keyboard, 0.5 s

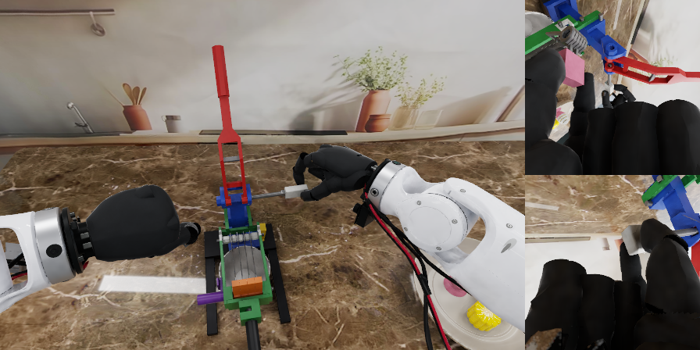R 71 433 374, -86 49 -12, 15 1 -99, 11, tips 12 -137 195, 18 -151 183, -25 -133 94, -8 -135 88, 8 -125 80. L -133 401 251, 22 95 23, 76 -32 56, 19, tips -4 135 198, 4 158 188, -23 131 94, -13 128 84, 4 124 76. Camera 625, 0 73 69, 100 0 0

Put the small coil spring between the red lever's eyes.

R> x11 L> d55 f3 w13 i7 e13 j13 x19
